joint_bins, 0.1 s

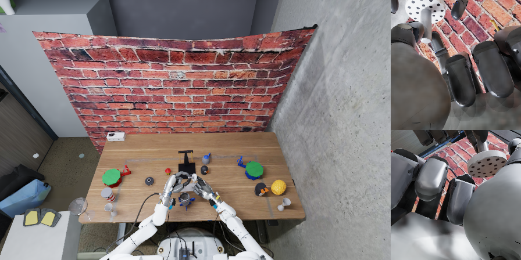R joints -63 -35 -27 -102 79 2 25, 482 -36 242, 2 73 68, -66 -50 55, 61, tips -73 -128 230, -69 -203 231, -30 -140 134, -6 -137 140, 10 -146 127. L joints 61 42 36 -123 -3 2 31, 483 -6 264, 28 -95 -16, 96 29 -4, 10, tips -53 160 214, -54 179 215, -28 153 120, -7 157 116, 12 162 110. Camera -71 -41 1339, 65 0 -76, -2 -100 -1

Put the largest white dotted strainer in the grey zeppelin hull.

129 127 129 131 129 127 131 172 128 128 128 128 128 128 128 128 128 128 128 128 128 128 128 128 128 128 128 128 128 128 0 128 128 128 128 128 128 128 128 128 128 128 128 128 128 128
